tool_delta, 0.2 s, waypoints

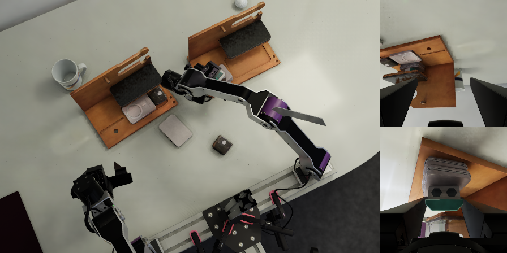R 87 1345 525, 44 71 56, -78 -1 62, 54. L -252 1235 197, -19 71 68, -96 0 -27, 74. Camera 1407, 0 97 25, 100 0 0

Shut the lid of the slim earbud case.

R481498482501501498502 L500500500500500500501
